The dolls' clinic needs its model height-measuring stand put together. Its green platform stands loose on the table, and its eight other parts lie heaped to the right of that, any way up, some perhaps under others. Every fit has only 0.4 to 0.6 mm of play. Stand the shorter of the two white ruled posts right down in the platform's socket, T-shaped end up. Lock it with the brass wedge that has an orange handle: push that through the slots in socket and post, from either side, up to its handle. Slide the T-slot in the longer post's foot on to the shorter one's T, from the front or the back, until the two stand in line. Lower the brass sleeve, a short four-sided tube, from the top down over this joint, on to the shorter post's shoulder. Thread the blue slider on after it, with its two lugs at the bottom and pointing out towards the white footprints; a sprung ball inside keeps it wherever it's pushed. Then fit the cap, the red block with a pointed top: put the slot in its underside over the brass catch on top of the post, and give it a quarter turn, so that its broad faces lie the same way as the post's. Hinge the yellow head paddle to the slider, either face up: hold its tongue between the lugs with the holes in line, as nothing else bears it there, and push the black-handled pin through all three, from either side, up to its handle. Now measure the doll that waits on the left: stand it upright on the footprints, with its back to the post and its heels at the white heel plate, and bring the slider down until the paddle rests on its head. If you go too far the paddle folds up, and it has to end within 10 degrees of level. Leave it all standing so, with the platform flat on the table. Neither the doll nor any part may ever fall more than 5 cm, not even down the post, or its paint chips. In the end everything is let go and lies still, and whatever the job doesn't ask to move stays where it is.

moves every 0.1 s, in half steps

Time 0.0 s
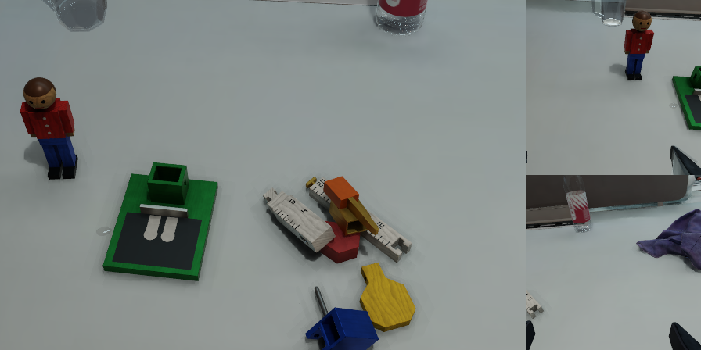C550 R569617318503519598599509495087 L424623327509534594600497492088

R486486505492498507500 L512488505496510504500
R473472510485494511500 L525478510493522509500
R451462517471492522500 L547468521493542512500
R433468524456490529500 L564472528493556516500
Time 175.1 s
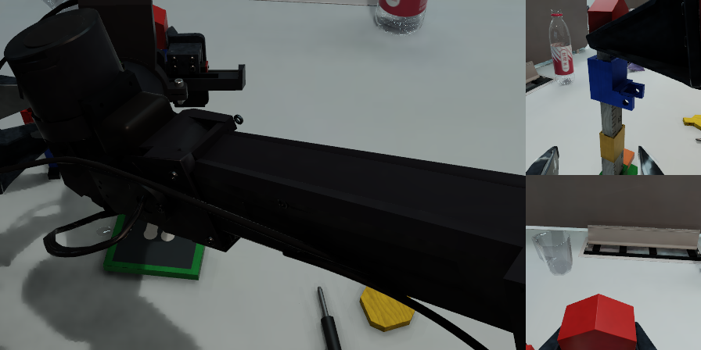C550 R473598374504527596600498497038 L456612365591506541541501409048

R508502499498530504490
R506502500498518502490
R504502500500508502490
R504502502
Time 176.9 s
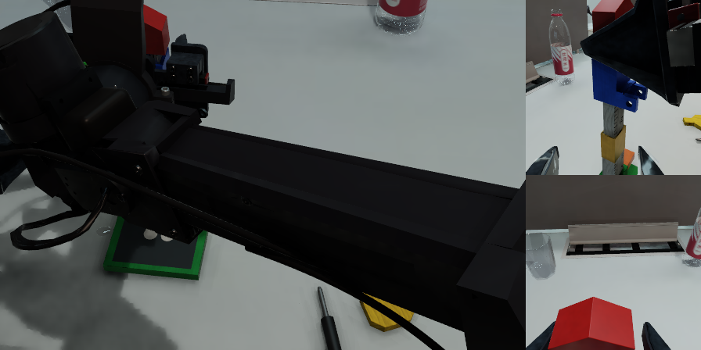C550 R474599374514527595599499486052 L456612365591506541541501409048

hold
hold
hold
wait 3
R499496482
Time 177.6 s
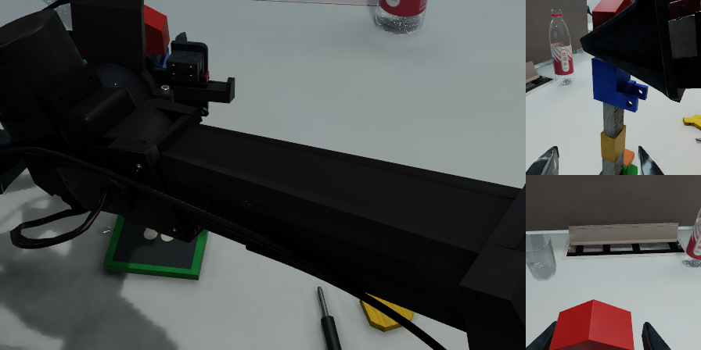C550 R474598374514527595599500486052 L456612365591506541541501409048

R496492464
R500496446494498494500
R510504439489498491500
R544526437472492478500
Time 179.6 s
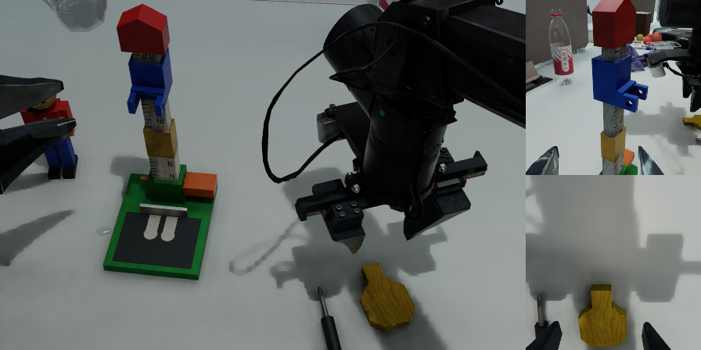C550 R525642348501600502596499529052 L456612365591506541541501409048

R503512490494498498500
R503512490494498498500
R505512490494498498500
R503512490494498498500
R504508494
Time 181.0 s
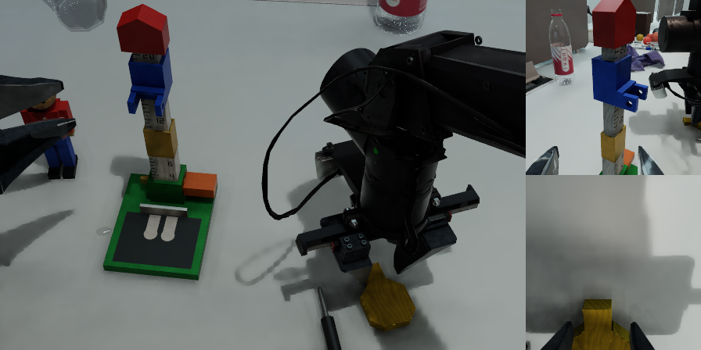C550 R526653345502600497595499530036 L456612365591506541541501409048

R496526506
R496512506
R496504506
R498502504
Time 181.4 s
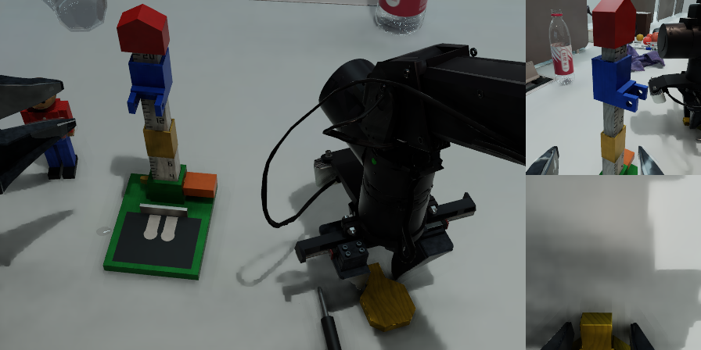C550 R526655346502600498595499530036 L456612365591506541541501409048

R498502504
R498502506
R498502504
R498502504
R498502506
R498502504502500500464
R498502504502500500464
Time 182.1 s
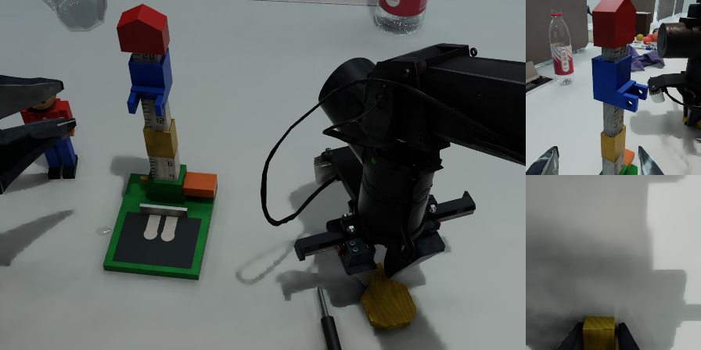C550 R526655346502600499596499530020 L456612365591506541541501409048

R498502500500500500479
R500502498498500500482
R498502498498500500482
R498500498498500500482
hold
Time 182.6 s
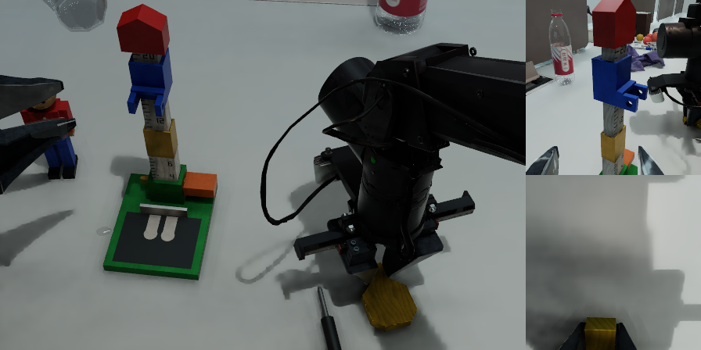C550 R526655346502600499596499529018 L456612365591506541541501409048

hold
hold
hold
R500484498 L500502500500498500512
R500464498 L500500500500498500512
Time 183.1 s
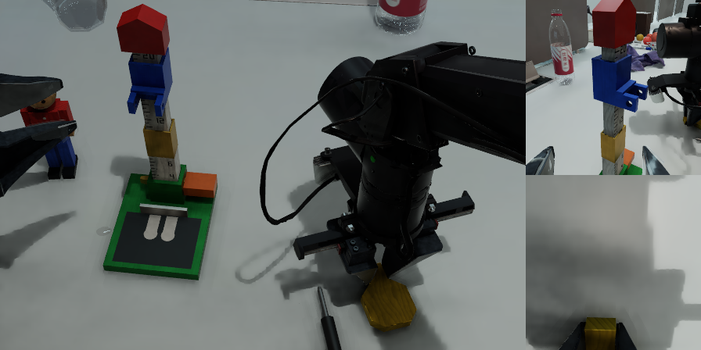C550 R525654346502600498596499530018 L456612365591506541541500409056

R500444498 L500500500500500500506
R502428502
R498412504510514505490
R494404506515526511490
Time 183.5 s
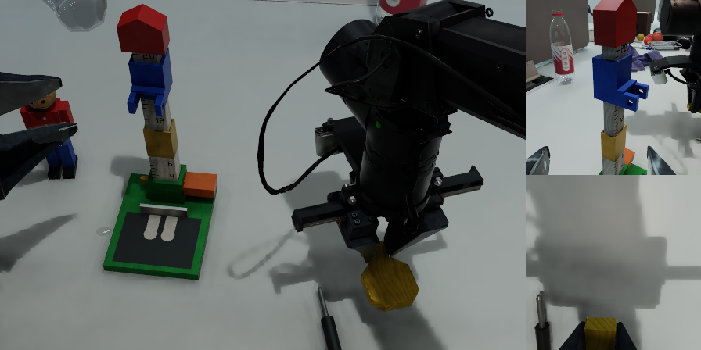C550 R524643347499600500597501525018 L456612365591506541541500409059

R485390513524544523490 L508484495506496504500
R477384518528560534490 L517466489510494505500
R471396522529568544490 L540458473521486517500
R470412526527570550490 L558460460530478526500
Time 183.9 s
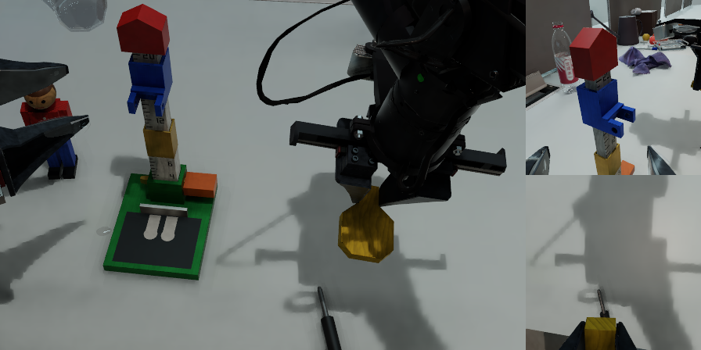C550 R520624349481596519597521491018 L462604361588507546545512412059

R470432528524570557490 L577484445541470541500
R466440532524568561490 L586508440550464553500
R462454539520562565490 L593534448550464563500
R461462543519558569490 L589546458552464567500
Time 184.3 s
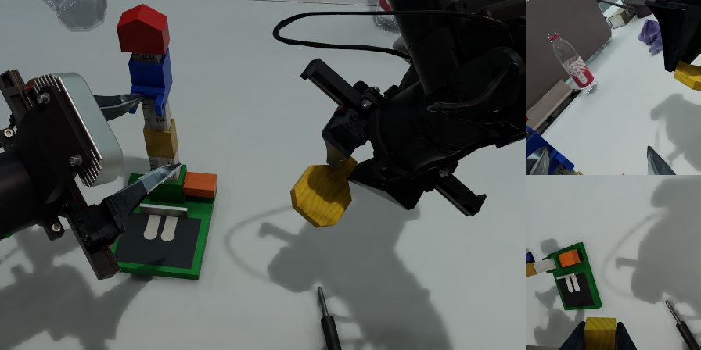C550 R514618353460582541572556459018 L482606348575517564548553430059

R459480545514548567490 L577554479544468561500
R459490545512540561490 L564552496537474552500
R467496540511528545490 L545534511526482534500
R474502536510518533490 L533518516519488521500
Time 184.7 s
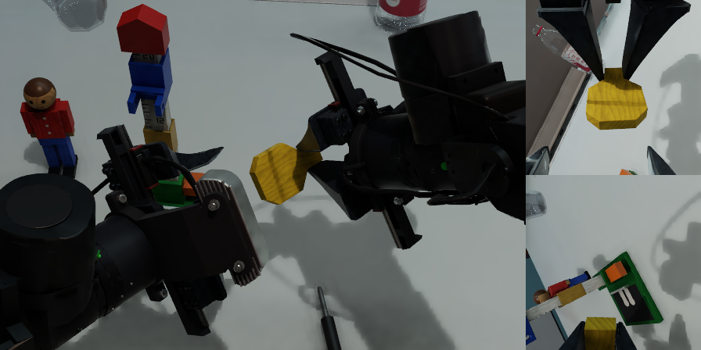C550 R508621359447565554540575448018 L495616345560524576534578448059

R488494525509510517490 L517504513513494509500
R495484514509506507490 L504498506506496504500
R499478510508502503490 L500492504
R503480510506502502490 L500494502
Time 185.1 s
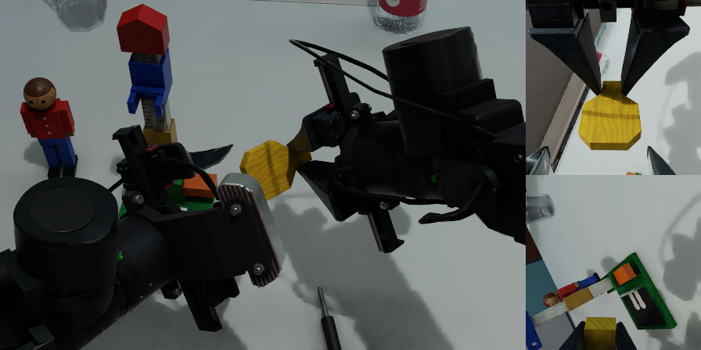C550 R506622360445562556535578448018 L496617346558524578533581451059

R505482510506502502490 L500496502
R503482508506502502490
R503484508506502502490
R502486506
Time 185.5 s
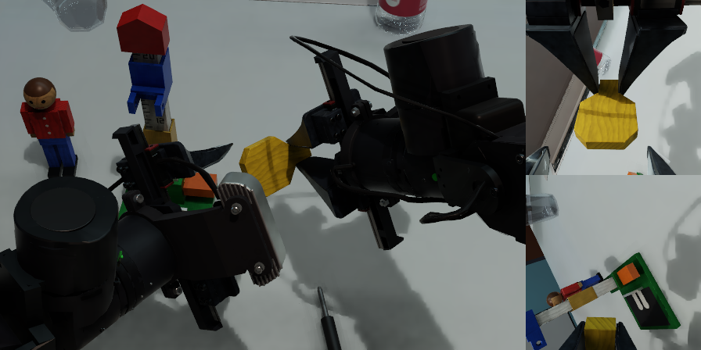C550 R506621360445561557534579449018 L496617347558523578533581451059

R502492504
R500496502
hold
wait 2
L513504511
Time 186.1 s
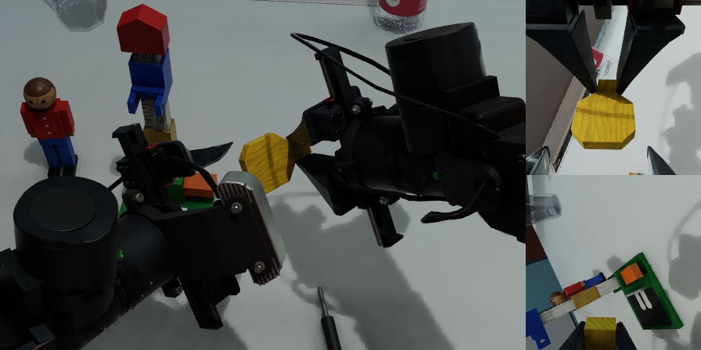C550 R506620360445560557534579449018 L496616347558523578533581452059

L524508523498500502500
L526514528
L524516529
L518516523
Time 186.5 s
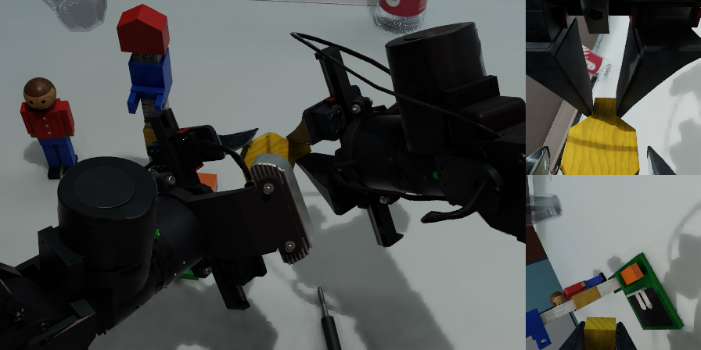C550 R506620360445560557534579449018 L501618352558523578533581452059

L511512517
L505510508
L502508502
L500504500
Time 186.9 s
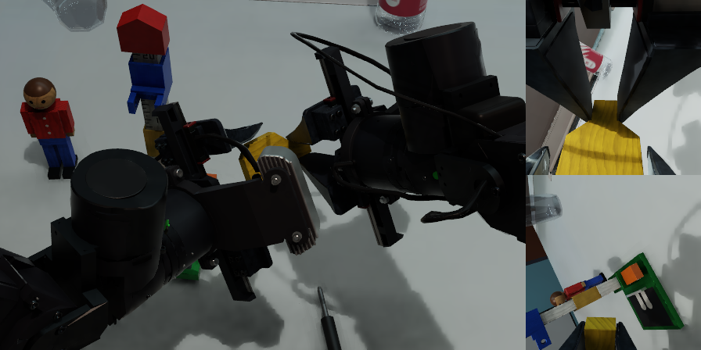C550 R506620360445560557534579449018 L502618354557524579533581452059

L500504500
L500504500
L502504500
L500504500
L500504500
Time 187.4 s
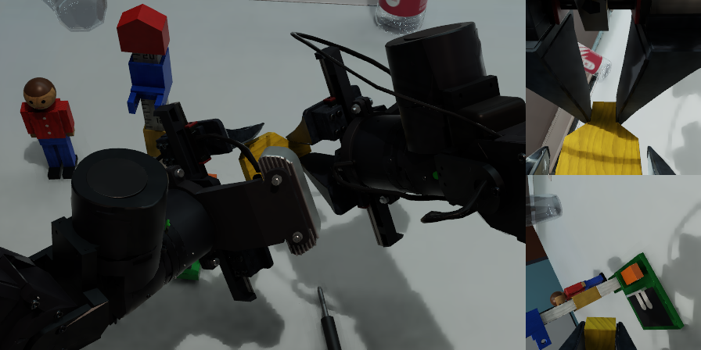C550 R506620360445560557534579449018 L502619354557524578533581452059

hold
hold
hold
L500502500498500500460
L500502500500500500460
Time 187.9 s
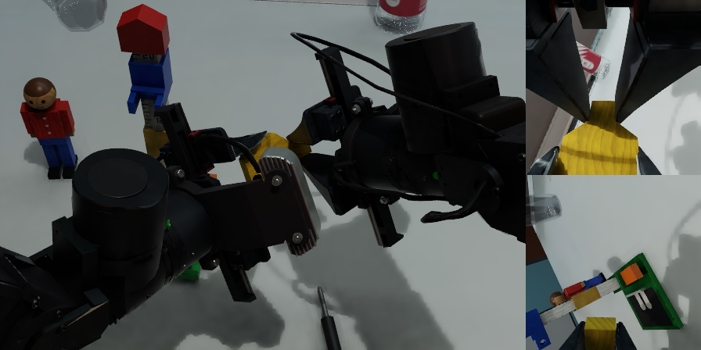C550 R506620360445560557534579449018 L502619354557524578532581451046

L500500500500500500460
L500500500500500500460
L500500500500500500460
hold
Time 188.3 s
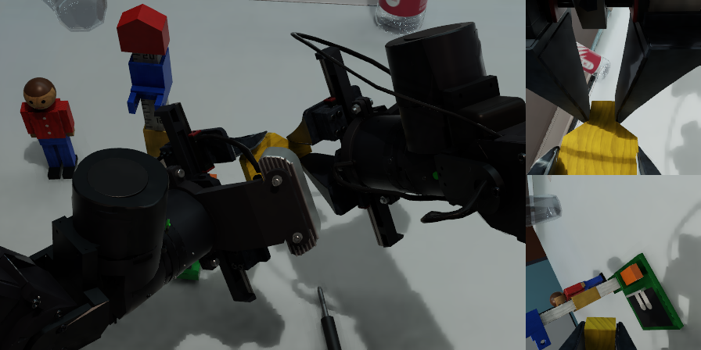C550 R506620360445561557534579449018 L502619354557524578532581451046

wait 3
R500498500500500500514
R500500500500500500513
R502500500500500500511
hold
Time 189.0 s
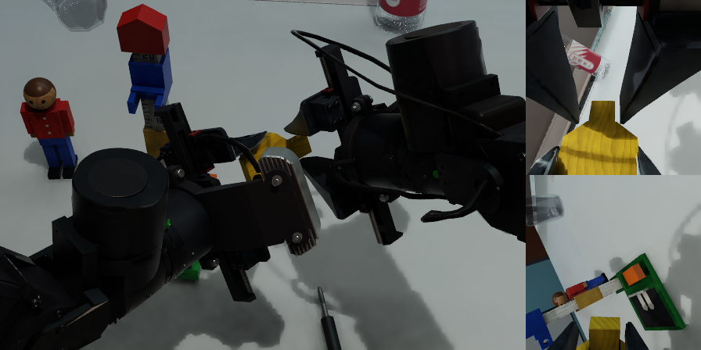C550 R506620361445560558534580450030 L502619354557524578532581451046

hold
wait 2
R511492487
R523480476
R538478467502498496500
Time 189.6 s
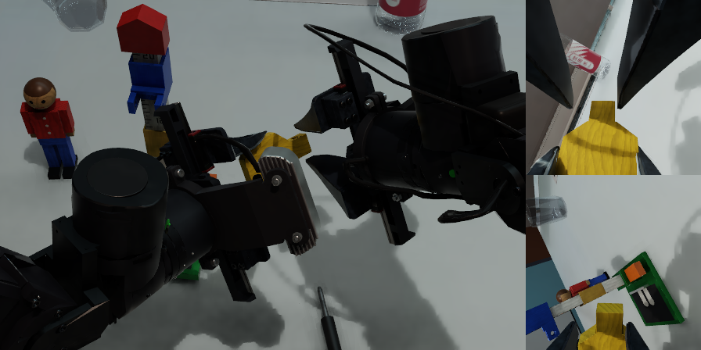C550 R509616358445559559533580450031 L502619354557524578532581451046

R548486461503496492500
R567504446511492477500
R582516433518486467500
R583540416531480446500 L488488497493494492490
